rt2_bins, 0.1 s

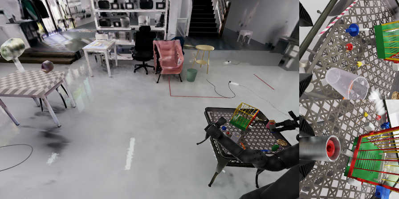R 347 -143 88, 45 56 -69, 75 -66 -6, 41. L 433 367 78, 10 -69 -72, -99 -16 1, 84. Camera -163 1197 1055, 77 -23 -59, -29 -96 0

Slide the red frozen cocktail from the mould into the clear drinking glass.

0 128 128 128 128 128 128 255 117 124 131 124 126 122 30
